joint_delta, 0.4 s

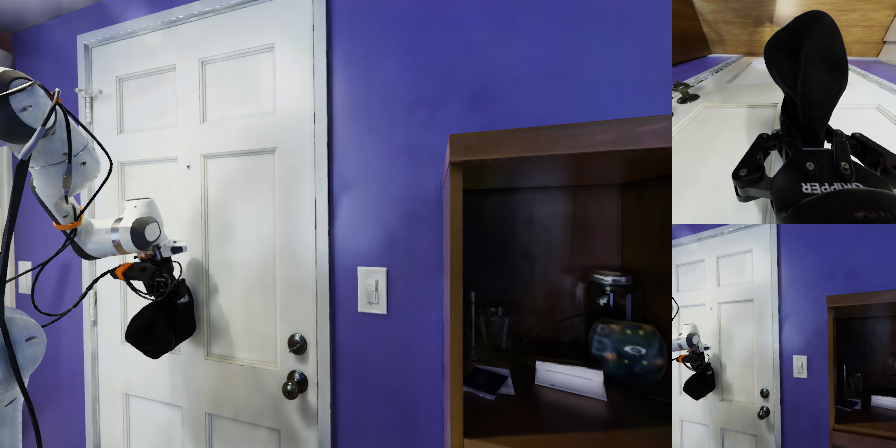R joints 9 -10 26 -142 -4 150 23, 445 294 28, 29 8 -95, -27 96 0, 61. Camera -65 -654 293, 84 55 -1, 55 -84 -1

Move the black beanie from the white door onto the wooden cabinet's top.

R504498494500501497497460
